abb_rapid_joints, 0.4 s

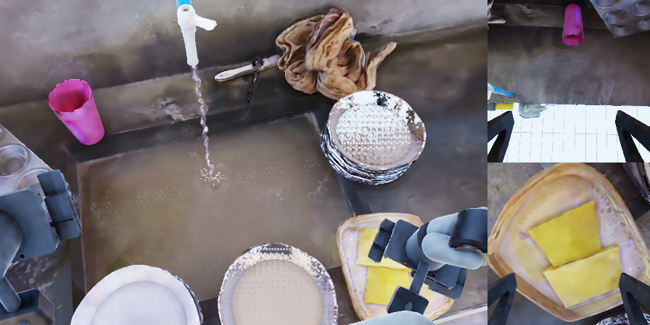R joints -94 100 -123 -136 -38 -11 -53, 154 -234 214, 0 1 -100, 67 74 1, 89. L joints 44 73 122 -139 18 -68 -82, 275 258 495, 79 0 -62, -3 100 -3, 89. Camera 22 70 906, 49 -12 -86, -24 -97 0
T_ROB_R: MoveAbsJ [-94.5,99.9,-123.1,-136.1,-38.0,-11.2,-53.2], vmax, fine, tool0;
T_ROB_R: g_MoveTo 89.5;
T_ROB_L: MoveAbsJ [43.7,72.8,122.3,-138.6,18.0,-67.6,-81.6], vmax, fine, tool0;
T_ROB_L: g_MoveTo 89.2;

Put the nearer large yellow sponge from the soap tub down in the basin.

T_ROB_R: MoveAbsJ [-94.6,94.4,-122.7,-132.7,-46.2,-22.2,-48.2], vmax, fine, tool0;
T_ROB_R: g_MoveTo 89.2;
T_ROB_L: g_MoveTo 89.9;
